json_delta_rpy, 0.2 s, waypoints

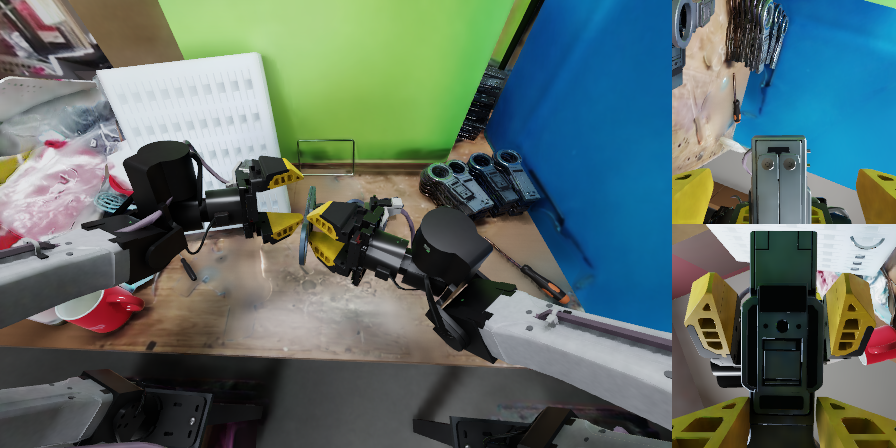R 258 29 232, 36 93 -3, -31 9 -95, 32. L 320 72 218, 39 -90 -22, 32 -9 94, 75. Camera 38 -25 587, 54 6 -84, 8 -100 -2

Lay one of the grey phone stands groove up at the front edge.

{"right": {"position": {"x": 0.0, "y": 0.0, "z": 0.1}, "rotation": {"roll": 0.1, "pitch": -0.1, "yaw": 0.0}, "grip": 0.00}, "left": {"position": {"x": 4.7, "y": -10.3, "z": -5.8}, "rotation": {"roll": 0.5, "pitch": 0.0, "yaw": -1.0}, "grip": 0.78}}
